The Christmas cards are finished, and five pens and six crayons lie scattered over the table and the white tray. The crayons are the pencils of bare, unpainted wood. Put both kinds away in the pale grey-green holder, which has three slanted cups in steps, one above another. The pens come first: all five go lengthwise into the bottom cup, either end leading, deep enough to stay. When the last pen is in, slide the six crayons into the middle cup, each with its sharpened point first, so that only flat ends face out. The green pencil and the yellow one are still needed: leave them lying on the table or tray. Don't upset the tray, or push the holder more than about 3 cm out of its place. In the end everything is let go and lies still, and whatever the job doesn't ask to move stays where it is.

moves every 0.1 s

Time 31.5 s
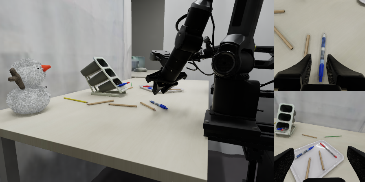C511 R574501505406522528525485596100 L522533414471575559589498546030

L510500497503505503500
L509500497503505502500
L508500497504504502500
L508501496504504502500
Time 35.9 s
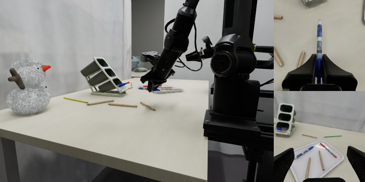C511 R574501505406522528525485596100 L515532430469577556577486562011

L485461538498479487500
L486460538497480487500
L486464538496479486500
L487472536494479485500
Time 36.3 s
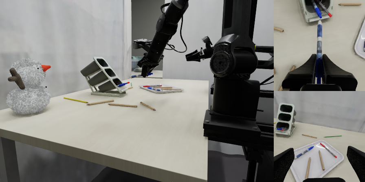C511 R574501505406522528525485596100 L509519444468582546559480578011

L489482534492479485500
L491488530492480486500
L495495519494486490500
L496499516495487491500
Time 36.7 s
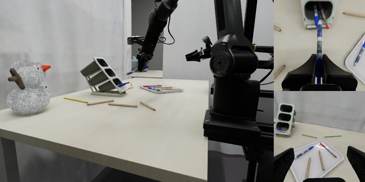C511 R574501505406522528525485596100 L505515454470589534541480589011

L497501516496488492500
L497501517496488492500
L499501512497491494500
L499502509497492495500
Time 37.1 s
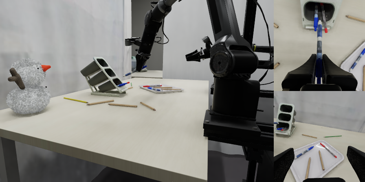C511 R574501505406522528525485596100 L503515459473593526529482594011

L498503507497493496500
L498503507498494496500
L499504507498495497500
L498503507498495497500
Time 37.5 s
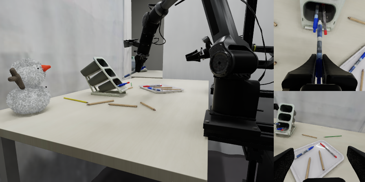C511 R574501505406522528525485596100 L501517461475594523524483596011

L498503506498494497500
L499502505499495497500
L500501502499497498500
hold
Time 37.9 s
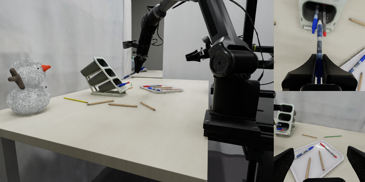C511 R574501505406522528525485596100 L501518463476595520520484597011

hold
hold
hold
hold
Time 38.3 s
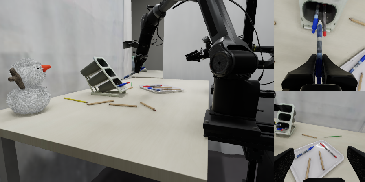C511 R574501505406522528525485596100 L501518463476595520520485597011

hold
hold
L494506503
L487511505
